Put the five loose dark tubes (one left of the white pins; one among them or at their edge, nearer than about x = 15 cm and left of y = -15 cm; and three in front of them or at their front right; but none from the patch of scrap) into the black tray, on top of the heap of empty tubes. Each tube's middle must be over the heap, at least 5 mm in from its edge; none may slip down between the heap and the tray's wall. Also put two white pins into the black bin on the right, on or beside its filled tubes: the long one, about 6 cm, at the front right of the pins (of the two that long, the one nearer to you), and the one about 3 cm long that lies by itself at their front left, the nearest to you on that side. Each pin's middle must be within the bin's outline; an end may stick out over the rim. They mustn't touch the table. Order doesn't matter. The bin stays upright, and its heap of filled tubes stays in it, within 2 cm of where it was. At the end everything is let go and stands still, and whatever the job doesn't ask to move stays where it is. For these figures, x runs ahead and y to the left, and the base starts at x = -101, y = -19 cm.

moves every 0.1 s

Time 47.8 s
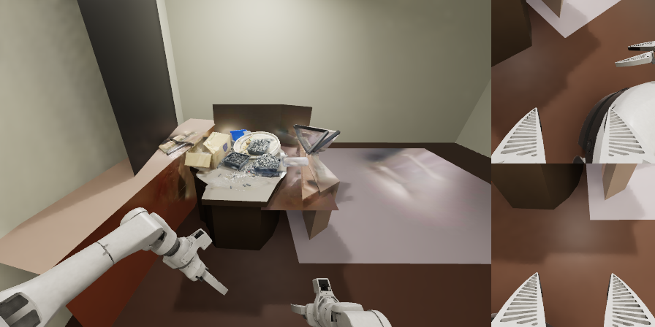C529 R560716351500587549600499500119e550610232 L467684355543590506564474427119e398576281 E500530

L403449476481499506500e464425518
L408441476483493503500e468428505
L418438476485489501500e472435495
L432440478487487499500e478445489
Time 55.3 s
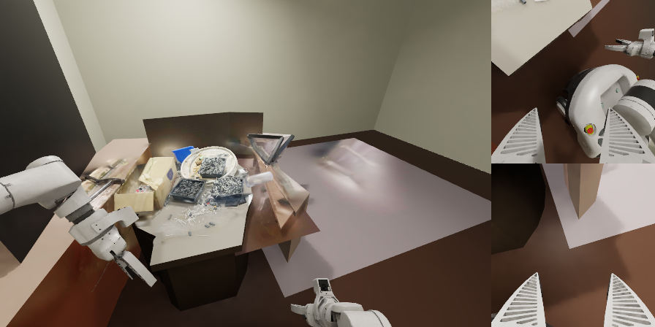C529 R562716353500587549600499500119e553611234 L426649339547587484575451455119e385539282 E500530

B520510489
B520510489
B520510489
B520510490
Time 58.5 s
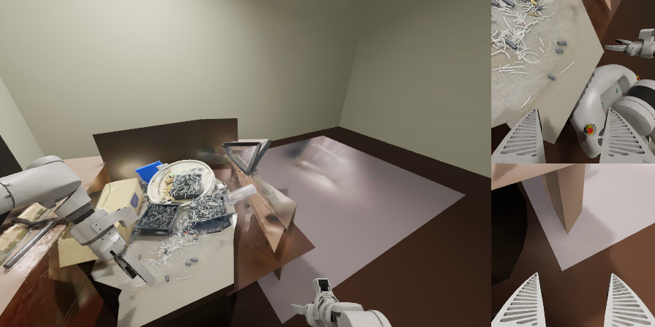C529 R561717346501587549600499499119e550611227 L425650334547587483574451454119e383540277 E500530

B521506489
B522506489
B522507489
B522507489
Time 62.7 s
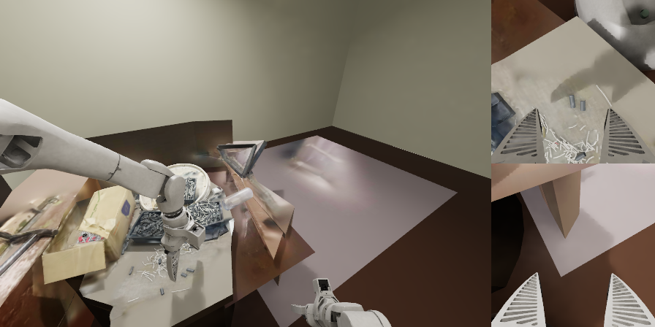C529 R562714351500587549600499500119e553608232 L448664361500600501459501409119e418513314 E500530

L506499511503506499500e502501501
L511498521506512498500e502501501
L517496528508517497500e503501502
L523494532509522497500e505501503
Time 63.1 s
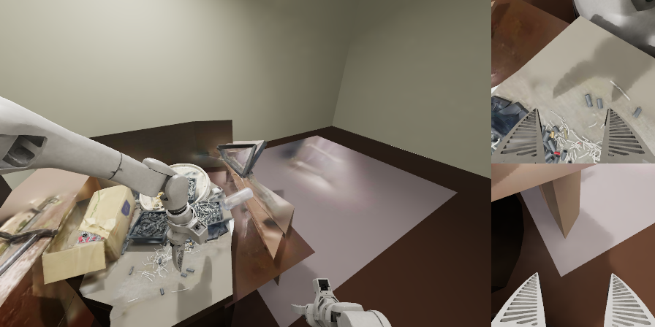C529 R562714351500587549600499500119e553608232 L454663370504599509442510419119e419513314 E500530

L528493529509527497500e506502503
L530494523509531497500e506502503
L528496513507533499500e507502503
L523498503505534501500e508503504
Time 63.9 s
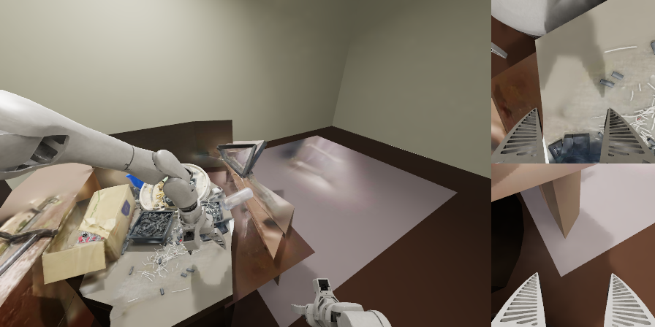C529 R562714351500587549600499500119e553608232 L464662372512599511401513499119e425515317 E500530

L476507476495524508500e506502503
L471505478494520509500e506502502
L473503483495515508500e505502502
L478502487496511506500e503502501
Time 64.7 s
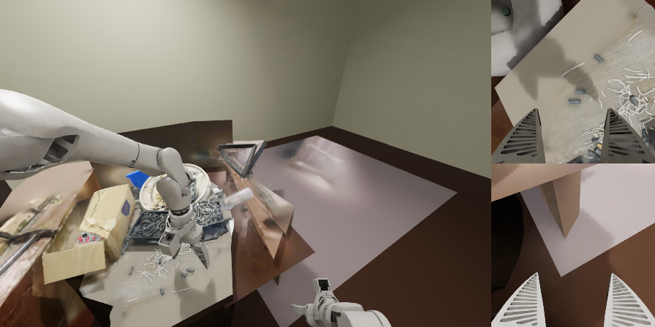C529 R562714351500587549600499500119e553608232 L451664362500600499404500529119e427516318 E500530

hold
L499500502
L499500502
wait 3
L498505498500500500460
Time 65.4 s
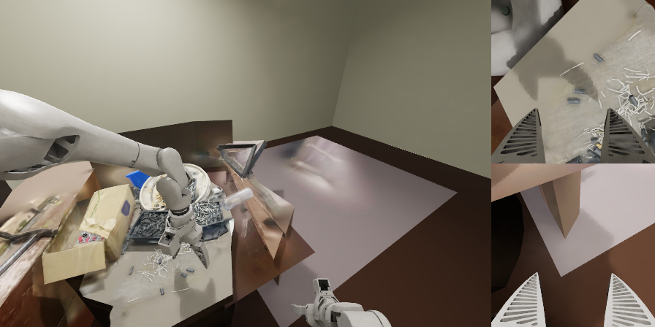C529 R562714351500587549600499500119e553608232 L451664362500600499404500529109e427516318 E500530

L497511495500499500460
L497514494500499499460
L498510495500500500461
L499509495500500500470
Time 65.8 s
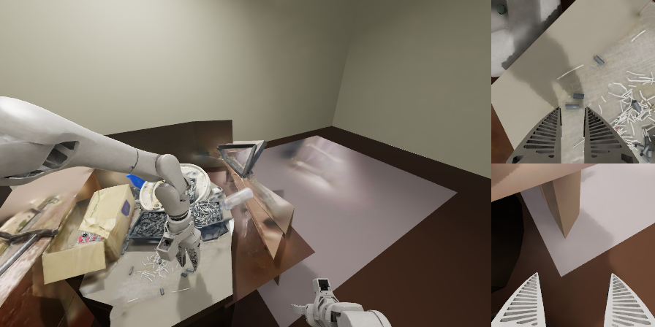C529 R562714351500587549600499500119e553608232 L450668361500600500404500529037e426518318 E500530

L499510494500500500494
L499510495
L500508498
L500505499
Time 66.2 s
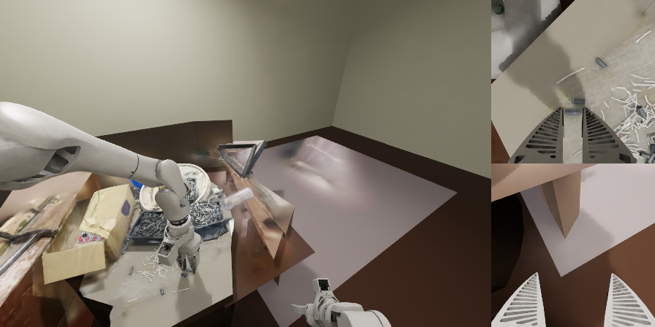C529 R562714351500587549600499500119e553608232 L449671360500600499404500529034e426520318 E500530

L500503501
L500502501501499499486
L500501501501499500486
L501501499500500500493
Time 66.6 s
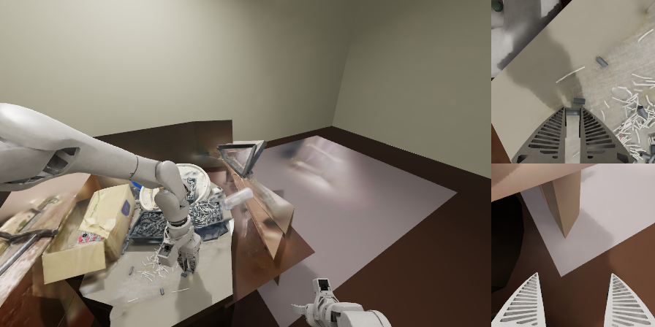C529 R562714351500587549600499500119e553608232 L449672360500600500404500528024e426520318 E500530

hold
hold
hold
L500494499500500500506
L500488499
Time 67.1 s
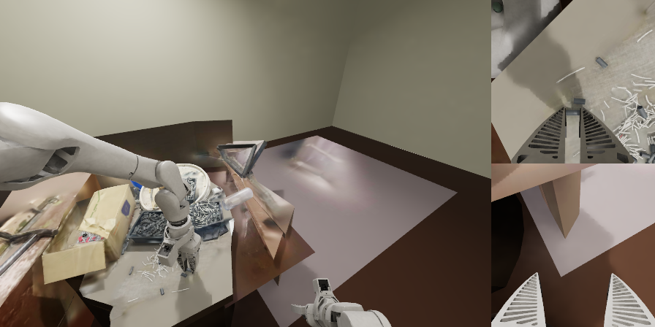C529 R562714351500587549600499500119e553608232 L449671360500600500404500529024e426520318 E500530

L500484500
L500483500
L500483500
L500483500
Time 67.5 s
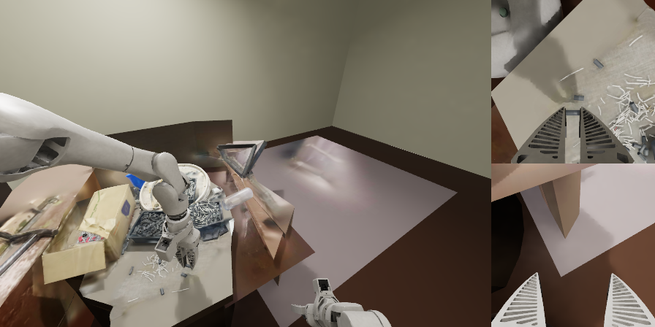C529 R562714351500587549600499500119e553608232 L449665360500600500404500529024e424516317 E500530

L500483500
L500484500
L500488500
L500488500
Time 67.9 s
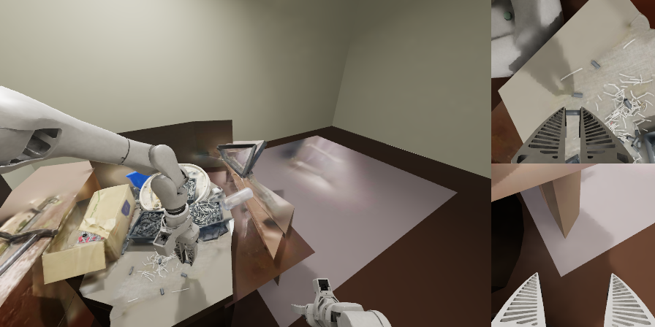C529 R562714351500587549600499500119e553608232 L449660360500600500404500529024e423512316 E500530

L500486500
L500483500
L500483500
L500483500
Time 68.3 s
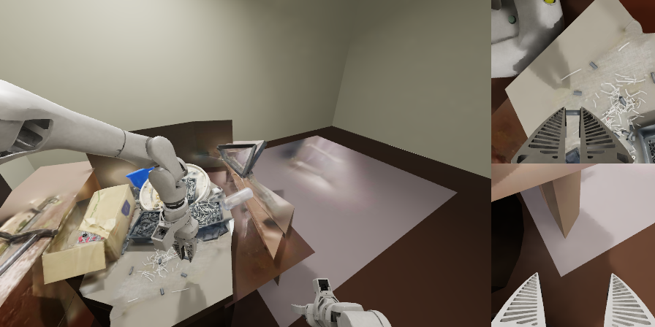C529 R562714351500587549600499500119e553608232 L449654360500600500404500529024e422508315 E500530

L500483500
L500483500
L500484500
L500488500
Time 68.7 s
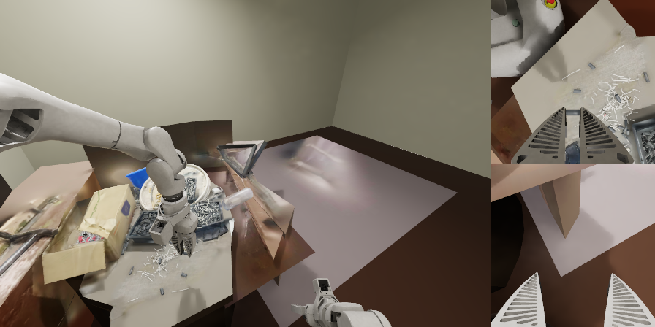C529 R562714351500587549600499500119e553608232 L449648360500600500404500529024e421505313 E500530

L500491499
L500492499
L500494499
L500497499
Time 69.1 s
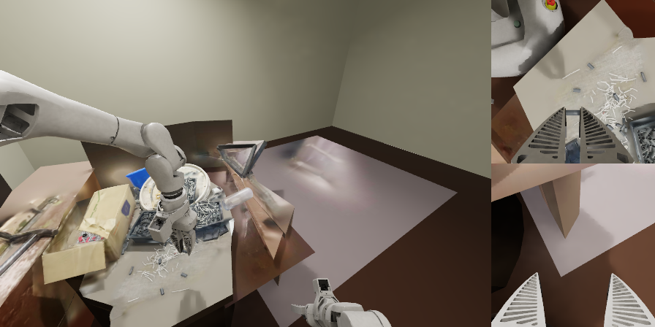C529 R562714351500587549600499500119e553608232 L449646360500600500404500529024e421503313 E500530

hold
hold
L503499501500499499500e500500500
L511499507501495496500e499502500
L521499518503489492500e498504500
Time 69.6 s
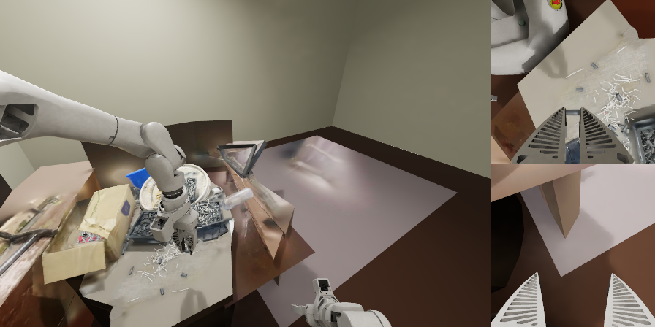C529 R562714351500587549600499500119e553608232 L452646361503600501403503524024e420504313 E500530

L529499531505483489500e497507501
L532497541506478487500e497509501
L529494552507473485500e496510501
L521491562508469484500e495511501
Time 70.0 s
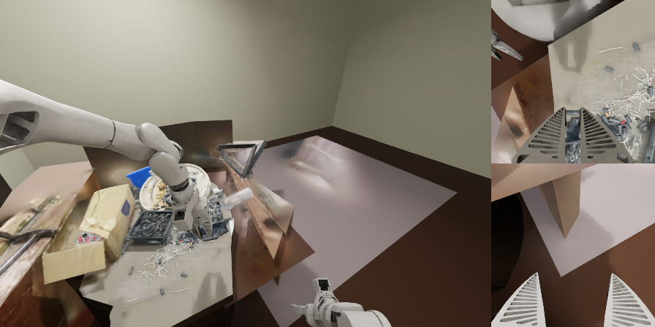C529 R562714351500587549600499500119e553608232 L465644378521597513403522492024e419507313 E500530

L510488571508464484500e494513500
L494487575507461485500e494514501
L474489575506458486500e494515500
L455492571505456487500e493515500
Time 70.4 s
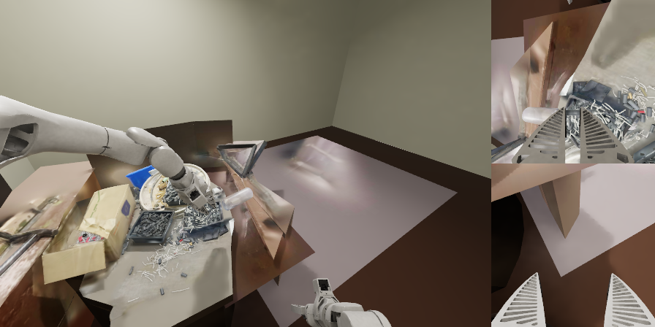C529 R562714351500587549600499500119e553608232 L463639407528589536428544446024e417512313 E500530

L437496562503454489500e493515499
L424502549501454490500e494515499
L414510532499455491500e494515499
L411515516497457493500e494514499
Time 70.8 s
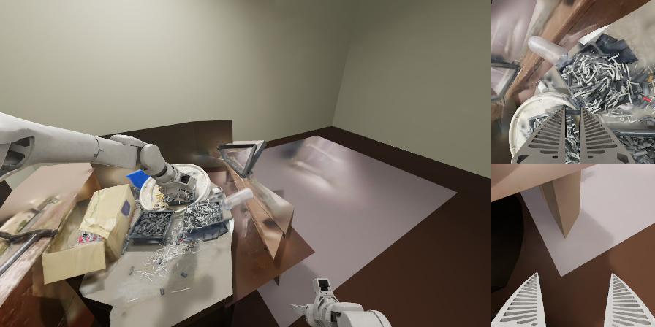C529 R562714351500587549600499500119e553608232 L435640424514586550482551416024e414517312 E500530

L414518501495459494500e494513498
L420523487494462494500e495512498
L430525477493466495500e495511498
L441521474493472496500e496509498
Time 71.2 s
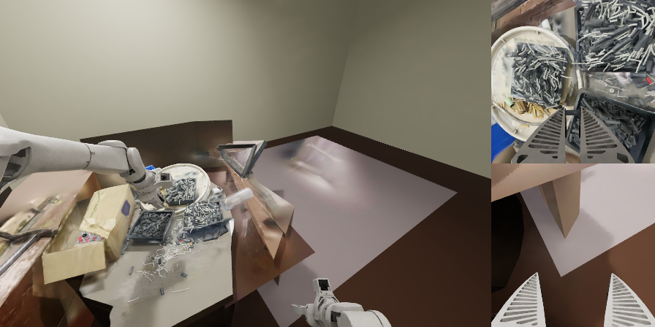C529 R562714351500587549600499500119e553608232 L407648420497589545530543415024e412522312 E500530

L455519473494477497500e496507498
L467514478495483498500e497505499
L481508487497490499500e498503499
L491504494499496500500e499501499
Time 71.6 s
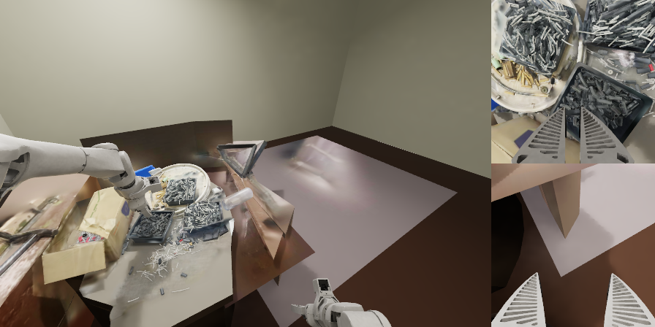C529 R562714351500587549600499500119e553608232 L396652413491592538547538420024e411524312 E500530

L497502497
hold
hold
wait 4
L499505500
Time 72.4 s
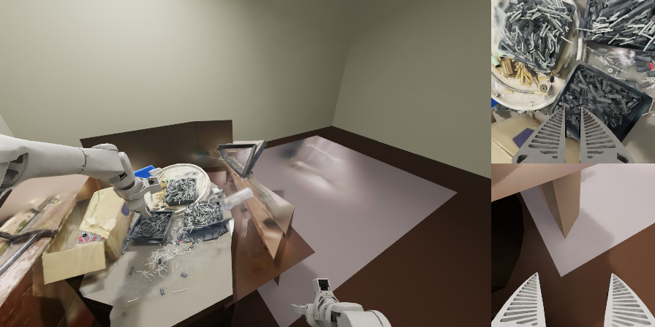C529 R562714351500587549600499500119e553608232 L395653413491592538548538421024e411524311 E500530

L499511500
L500514500
L501513501
L501511501
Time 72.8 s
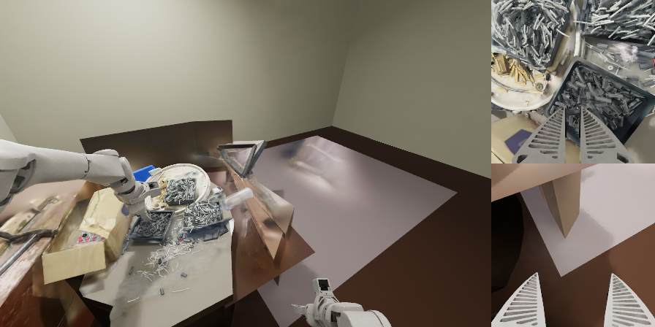C529 R562714351500587549600499500119e553608232 L395658412491592538548538421024e412527312 E500530

L501507501500500499514
L502504501500500499505
L502501501
L502500500
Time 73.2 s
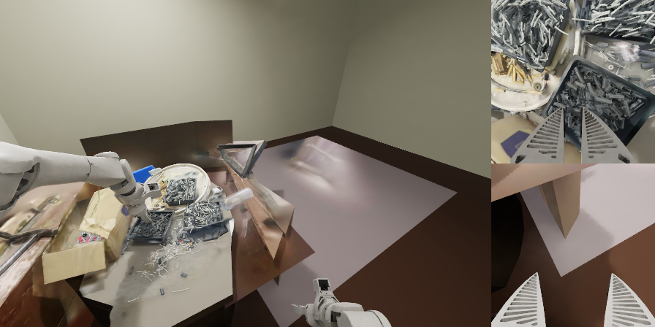C529 R562714351500587549600499500119e553608232 L395659412491592538548537421030e413528313 E500530

L502494501
L502489501
L501486500500500500491
L499485499500500501491
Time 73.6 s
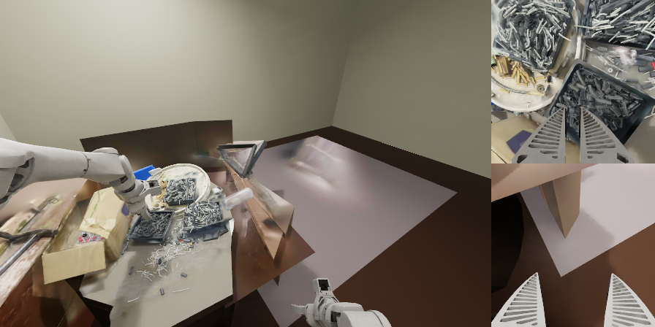C529 R562714351500587549600499500119e553608232 L396655413492592538548537421022e412526312 E500530

L498484500
L498484500
L498489500
L498495500
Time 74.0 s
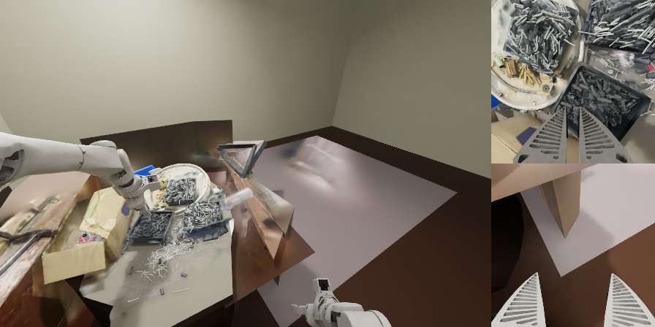C529 R562714351500587549600499500119e553608232 L396650413491592538548538421020e410522311 E500530

L498499499
L498500499
hold
hold
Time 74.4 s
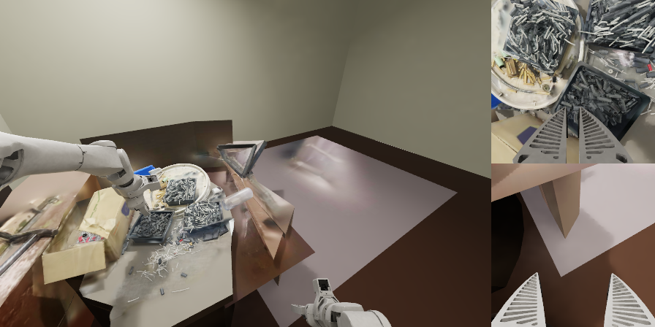C529 R562714351500587549600499500119e553608232 L395650413491592538548538421020e410522311 E500530

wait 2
L508502497499503500500e500499500
L530507487496511500500e500496500
L559512473491522501500e501491500
L579515457488530501500e503488500
